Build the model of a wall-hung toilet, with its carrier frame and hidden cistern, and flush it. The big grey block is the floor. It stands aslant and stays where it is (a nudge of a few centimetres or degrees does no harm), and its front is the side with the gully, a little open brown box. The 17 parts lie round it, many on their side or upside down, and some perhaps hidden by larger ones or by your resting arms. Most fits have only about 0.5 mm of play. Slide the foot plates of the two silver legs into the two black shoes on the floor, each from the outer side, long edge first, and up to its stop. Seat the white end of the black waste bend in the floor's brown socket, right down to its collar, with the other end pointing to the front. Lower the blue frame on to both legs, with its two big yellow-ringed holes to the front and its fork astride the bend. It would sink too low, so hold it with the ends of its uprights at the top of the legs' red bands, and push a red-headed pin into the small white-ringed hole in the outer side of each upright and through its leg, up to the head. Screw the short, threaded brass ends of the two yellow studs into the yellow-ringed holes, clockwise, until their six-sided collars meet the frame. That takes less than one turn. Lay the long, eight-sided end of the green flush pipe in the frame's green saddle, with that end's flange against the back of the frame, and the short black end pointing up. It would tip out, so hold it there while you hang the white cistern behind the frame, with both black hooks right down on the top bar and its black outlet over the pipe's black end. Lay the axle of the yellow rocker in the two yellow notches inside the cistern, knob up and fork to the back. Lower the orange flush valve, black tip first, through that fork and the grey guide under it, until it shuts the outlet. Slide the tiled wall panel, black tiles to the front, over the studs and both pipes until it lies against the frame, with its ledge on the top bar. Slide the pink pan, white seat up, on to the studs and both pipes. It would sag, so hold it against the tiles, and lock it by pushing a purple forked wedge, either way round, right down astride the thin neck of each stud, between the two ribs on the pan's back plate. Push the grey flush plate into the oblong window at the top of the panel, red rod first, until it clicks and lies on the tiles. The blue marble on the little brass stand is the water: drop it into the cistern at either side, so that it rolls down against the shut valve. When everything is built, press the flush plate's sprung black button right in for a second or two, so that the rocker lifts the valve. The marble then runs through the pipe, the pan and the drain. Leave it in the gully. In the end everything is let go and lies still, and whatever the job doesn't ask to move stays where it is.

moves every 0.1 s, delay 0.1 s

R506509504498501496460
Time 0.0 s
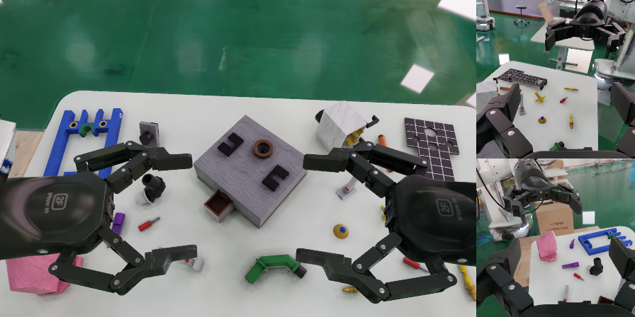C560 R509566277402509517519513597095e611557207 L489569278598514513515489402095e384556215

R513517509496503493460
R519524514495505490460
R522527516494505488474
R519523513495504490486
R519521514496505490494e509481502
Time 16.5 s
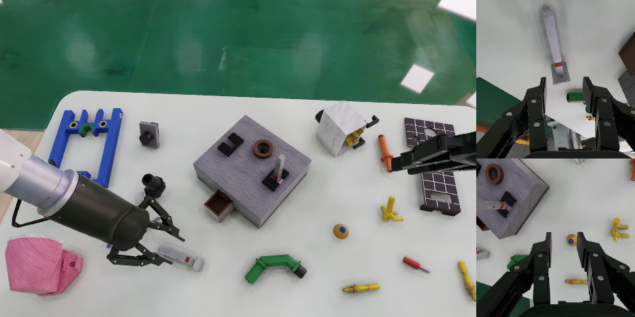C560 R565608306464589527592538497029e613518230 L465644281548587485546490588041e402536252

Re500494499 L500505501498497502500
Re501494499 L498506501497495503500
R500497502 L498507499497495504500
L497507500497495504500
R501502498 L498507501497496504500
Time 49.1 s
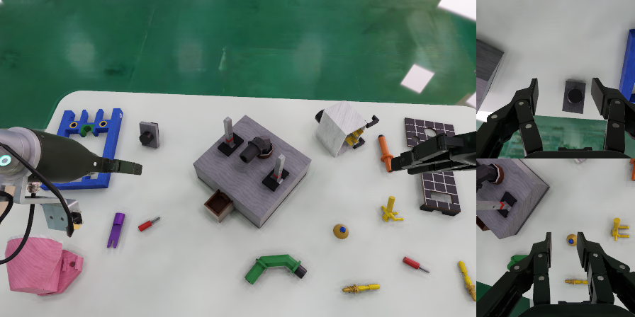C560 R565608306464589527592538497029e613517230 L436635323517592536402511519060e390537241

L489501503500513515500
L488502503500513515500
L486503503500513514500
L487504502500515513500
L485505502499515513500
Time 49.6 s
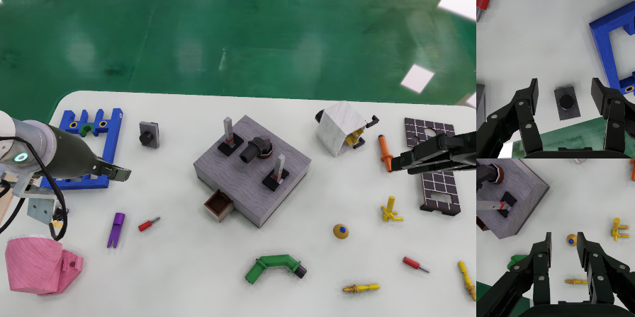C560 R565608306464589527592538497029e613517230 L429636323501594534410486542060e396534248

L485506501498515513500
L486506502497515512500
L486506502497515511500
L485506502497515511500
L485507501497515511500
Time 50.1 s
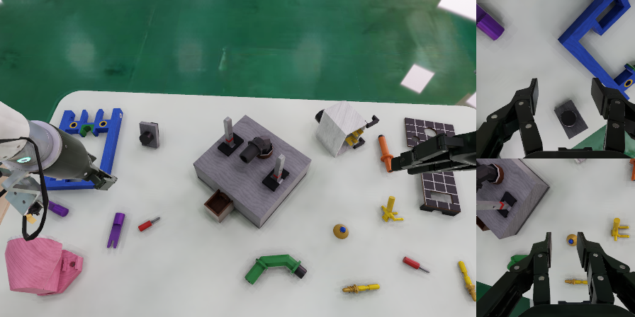C560 R565608306464589527592538497029e613517230 L421640324489594531430470565060e400533252

L486506502496515511500
L486506502496515511500
L486506502496515511500
L485507501495516511500
L486507502495515510500
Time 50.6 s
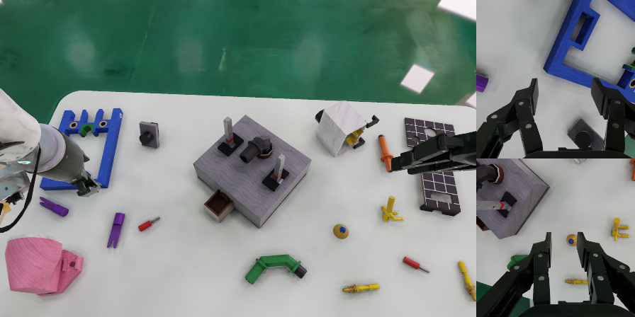C560 R565608306464589527592538497029e613517230 L413643324478593528458465584060e404533255

L487507503495515510500
L486507502494515511500
L493504501497509506500
L495503502497508505500
L491504501496509506500
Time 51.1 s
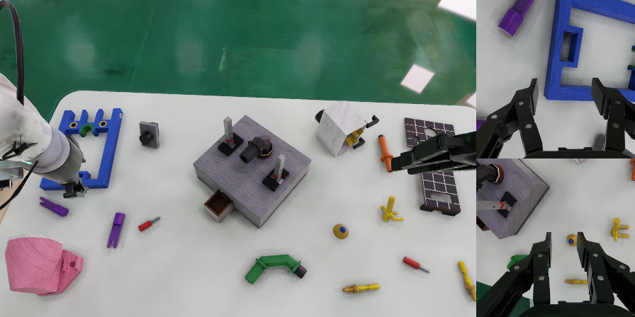C560 R565608306464589527592538497029e613517230 L407646324470592526484468594060e409534257

L491505501496508506500
L497503501498505504500
L497503500498505503500
L495504499497506504500
L493505499496506505500
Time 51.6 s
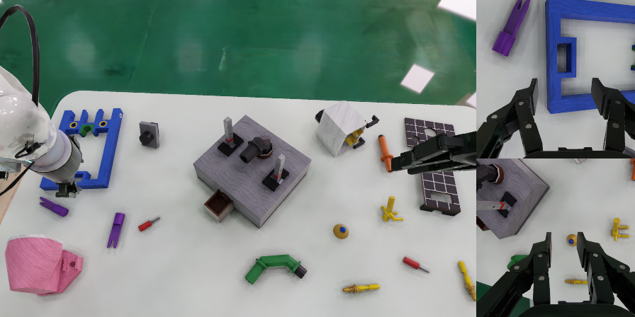C560 R565608306464589527592538497029e613517230 L403647325465590525498472596060e411534259

L495505499496507504500
L497504500497506503500
L498503499499502502500
L500502499
L500502499
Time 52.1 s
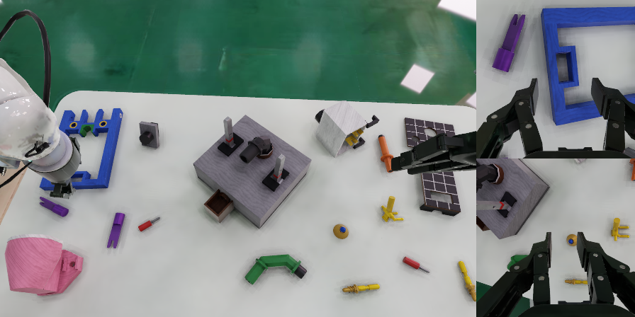C560 R565608306464589527592538497029e613517230 L401649325462589524507477597060e414535260

L499502499
L499501499
L500501499
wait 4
L496508501
L492514503499501500500
L494512501
L497510501
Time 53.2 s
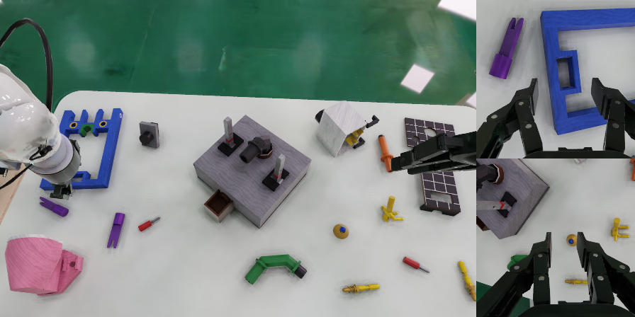C560 R565608306464589527592538497029e613517230 L399652325462589524508477597060e414537259

L498511502
L496511501
L499508501
L499506501
L499507501
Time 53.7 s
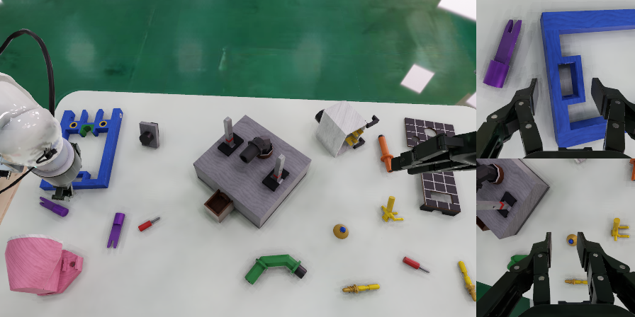C560 R565608306464589527592538497029e613517230 L397656326462589524508477597060e416540259

L499508501
L500508501
L501505501
L502502501500500500468
L501501501500500500468
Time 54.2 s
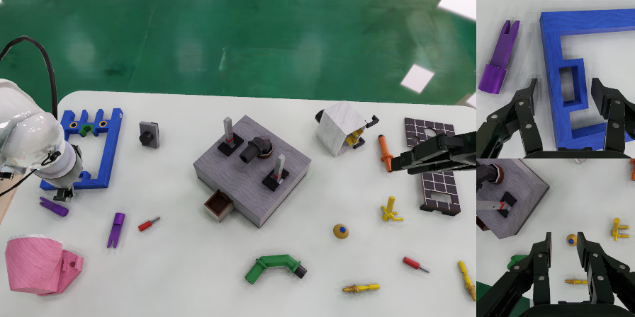C560 R565608306464589527592538497029e613517230 L396659327462589524508478597055e417541259

L501501500500500499478
L501501499499500499486
L501501499499500500486
L501501499500499500486
hold
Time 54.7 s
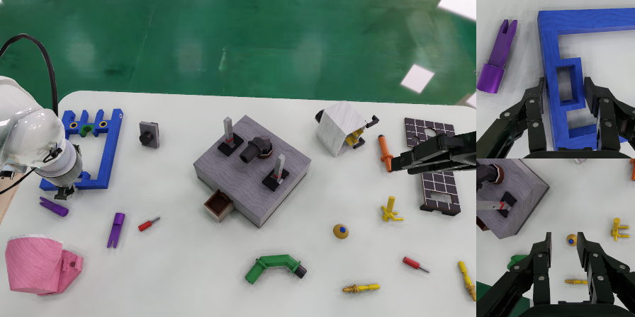C560 R565608306464589527592538497029e613517230 L396659327462589524508478597043e418541260

hold
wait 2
L500487499
L500474499
L502460503502497497490
L505453505505495495490
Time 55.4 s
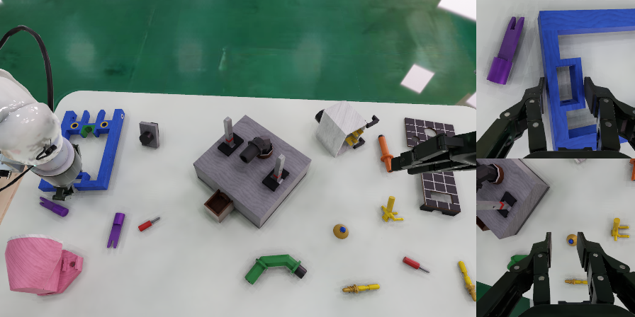C560 R565608306464589527592538497029e613517230 L398654325463590522508479597043e415538259

L513456504507491490490
L517462502508488487490
L518466501508487486490
L519467501507488486490
L520467501506488486490
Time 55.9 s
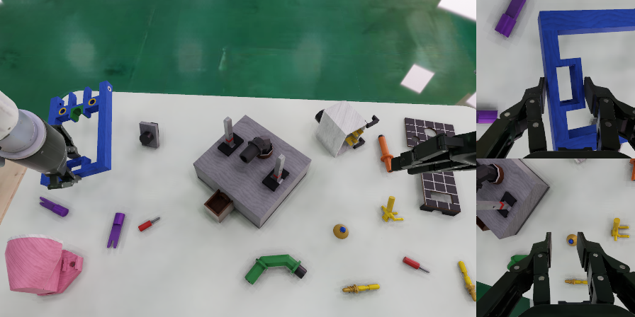C560 R565608306464589527592538497029e613517230 L409637324479594527486470594043e403527255

L520467501506487485490
L521467501506487485490
L520467500505487485490
L522468501504488485490
L522469502503488484490
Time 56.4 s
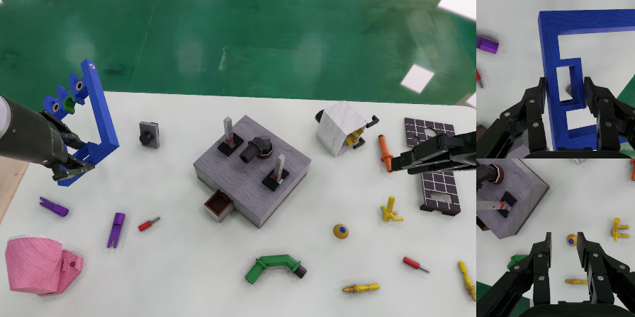C560 R565608306464589527592538497029e613517230 L422622323498595532457471586043e394522248

L523470502503487484490
L522470503503487484490
L523471503502488484490
L523471504501488484490
L525472505500489484490
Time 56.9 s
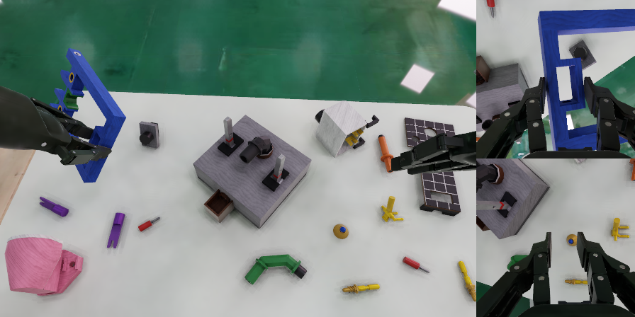C560 R565608306464589527592538497029e613517230 L435609322518592535433485573043e388520242

L525472506501489483490
L525472506500488483490
L523474503499489483490
L525474503499490483490
L524474504498489483490
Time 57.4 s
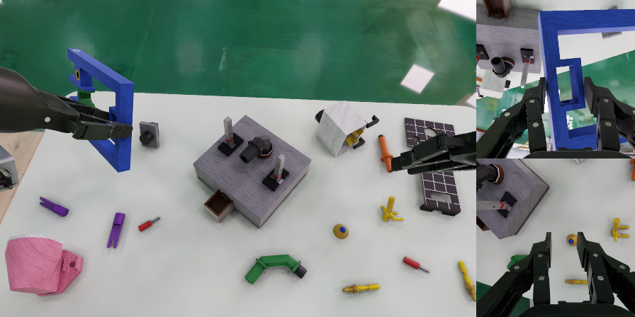C560 R565608306464589527592538497029e613517230 L449596323538584539419509558043e385520238

L525474504497490483490
L525474504497490483490
L525474504496490483490
L525475503496491483490
L525475504495491482490
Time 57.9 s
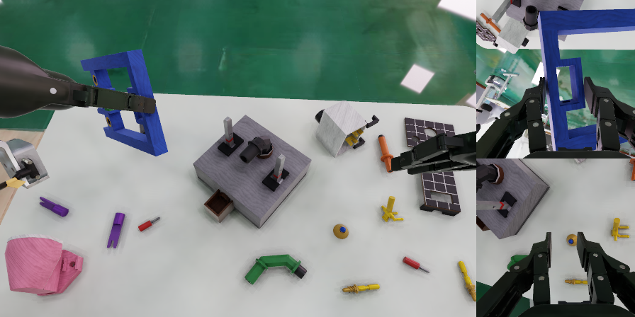C560 R565608306464589527592538497029e613517230 L462583324555573542417538542043e383522236

L525476504495492482490
L525477506494492483490
L525477506493492483490
L526477507493493482490
L528477507493494482490
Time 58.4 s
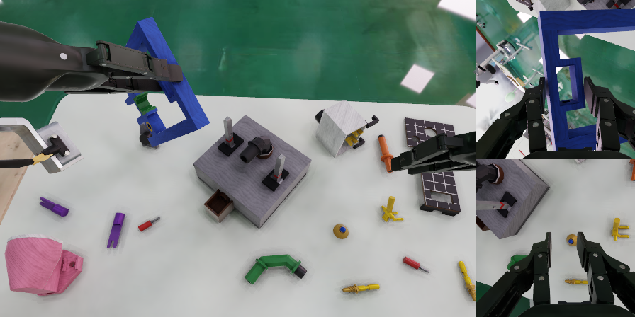C560 R565608306464589527592538497029e613517230 L475572326569558543429566524043e383525234

L527479507492494483490
L528479506492494483490
L528479507491495482490
L528479506491496482490
L528479507490496482490
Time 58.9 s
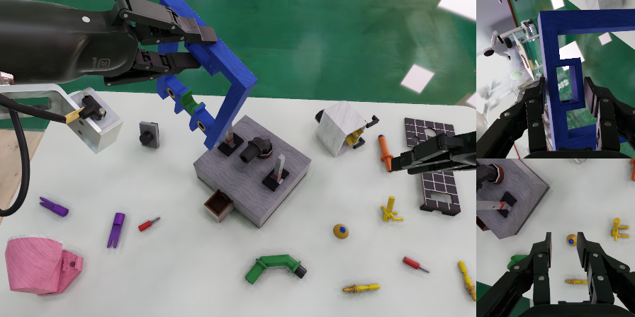C560 R565608306464589527592538497029e613517230 L488562329580541543452587506043e385531236

L529478506490497482490
L526486505492498485490
L521494502494499489490
L516499501495499492490
L510501500497499495490
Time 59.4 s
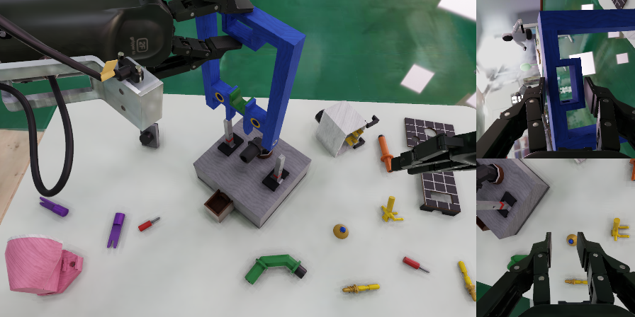C560 R565608306464589527592538497029e613517230 L500557331587527542475596491043e388537239

L505504500
L502505499
L502504500
L503503500
L503503500
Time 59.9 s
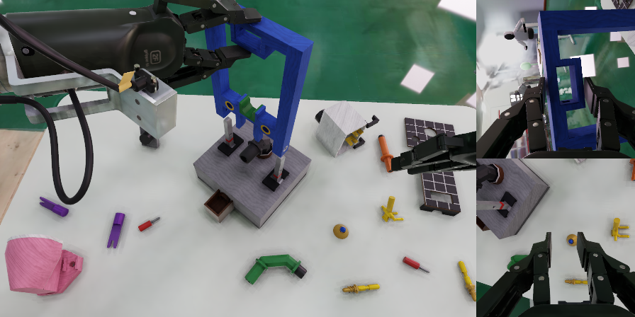C560 R565608306464589527592538497029e613517230 L502560330587525542477597489043e389540238

L502501500
L501499500
L501497501
L500497502
L500497502
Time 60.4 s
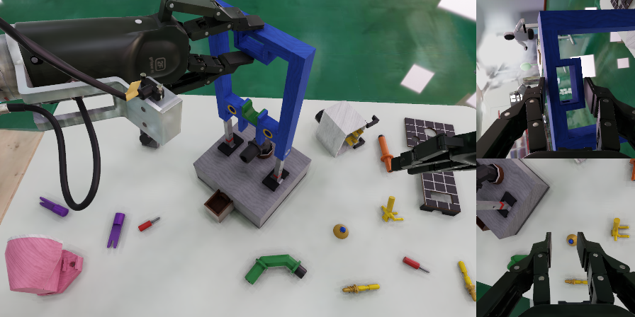C560 R565608306464589527592538497029e613517230 L503562329587525542478597488043e389541238

L500497502
L500498501
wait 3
L501502500
L502505500501502500490
L501505500
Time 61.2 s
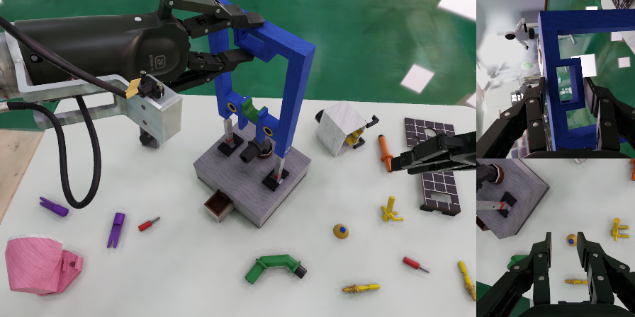C560 R565608306464589527592538497029e613517230 L503561330587525542478597490043e389541238

L502506498
L502506498
L500506499
L499504500
L500505499
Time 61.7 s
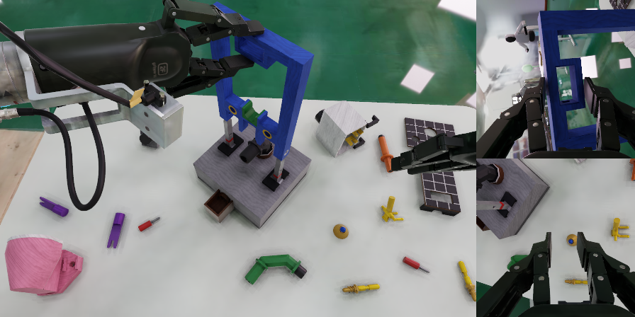C560 R565608306464589527592538497029e613517230 L503564330588525541477597490043e391543239

L501506499
L501507499
L500507499
L501505499
L500508499
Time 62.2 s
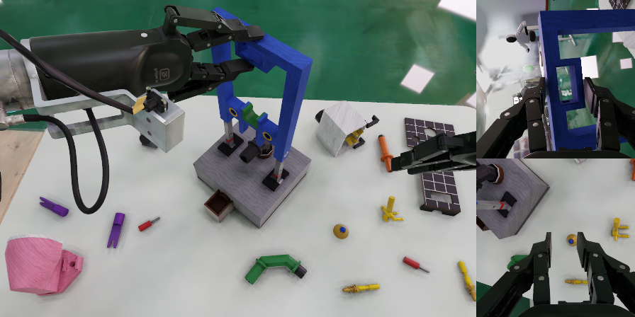C560 R565608306464589527592538497029e613517230 L503566330588524541478597491043e391545238

L500510499
L499510499
L499510499
L499510500
L499509500
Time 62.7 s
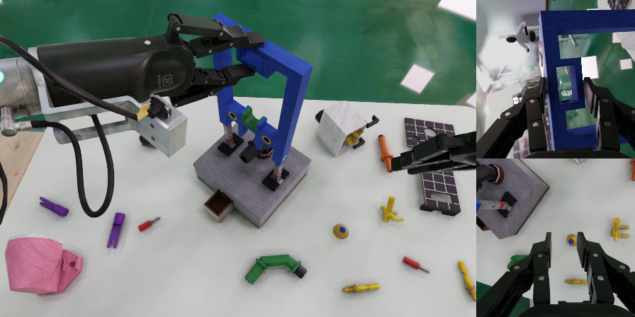C560 R565608306464589527592538497029e613517230 L503568330588524541478597491043e392546238

L499508500
L499509499
L499508499
L499509500
L499510500
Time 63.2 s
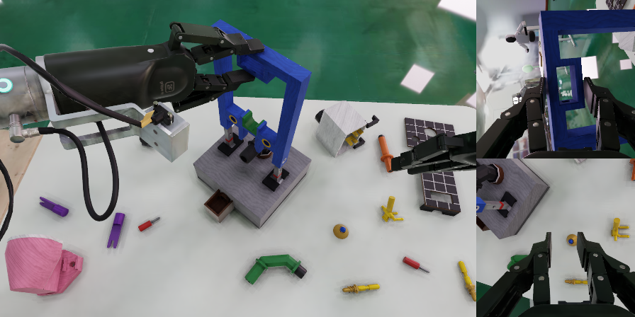C560 R565608306464589527592538497029e613517230 L503571330588524541478597490043e392548238

L499510499
L499510499
L499511500
L498510500
L498510499
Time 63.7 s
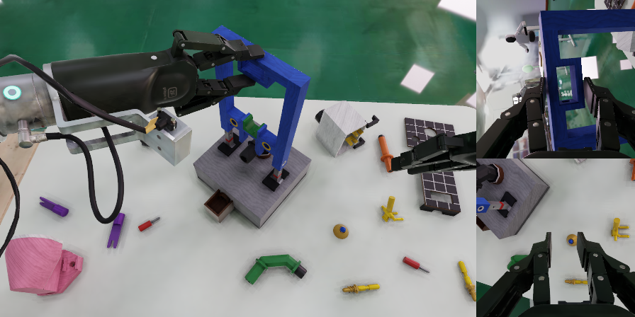C560 R565608306464589527592538497029e613517230 L504573330588523541479597490043e393549238

L499511499
L499510499
L498510500
L498511500
L498512500
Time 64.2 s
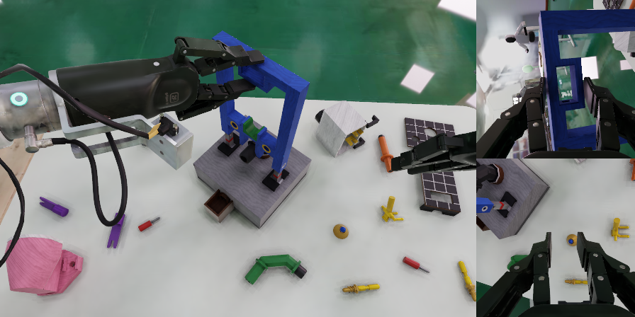C560 R565608306464589527592538497029e613517230 L504575330588523540479597491042e394550237

L498511500
L498511500
L498511499
L500500500500500500490
hold
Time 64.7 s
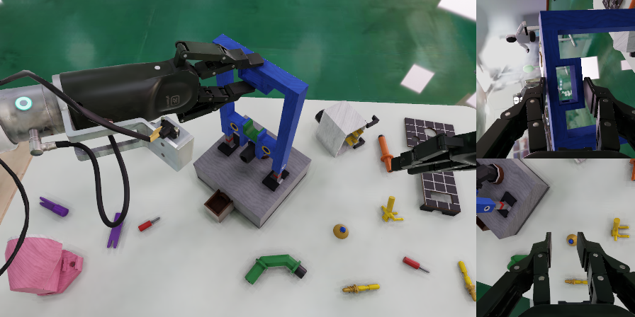C560 R565608306464589527592538497029e613517230 L504577330589523541479597491042e394552237

hold
hold
L500499500
L500497500
L500498500
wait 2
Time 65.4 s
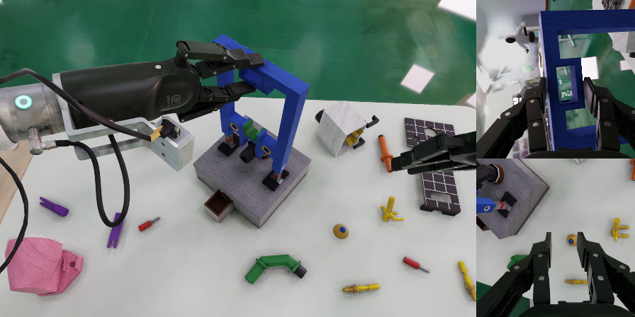C560 R565608306464589527592538497029e613517230 L504576330589523540479597491042e394551238

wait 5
L497500499500500498490
L495501498500500497490
L497504499
L500506499
L501507499
L501508499
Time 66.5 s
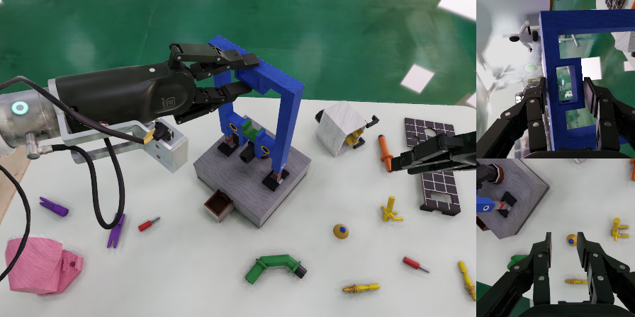C560 R565608306464589527592538497029e613517230 L502577330589521541482598491042e394553237

L501507498
L501507498
L501507498
L501507499
L501507499
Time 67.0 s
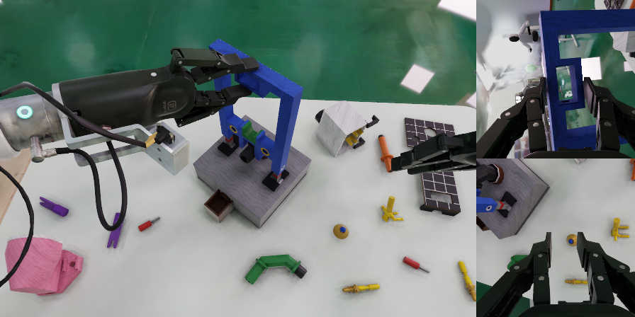C560 R565608306464589527592538497029e613517230 L502578330589521541482598491042e395554236

L502506498
L501506498
L501507498
L501507498
L501506499
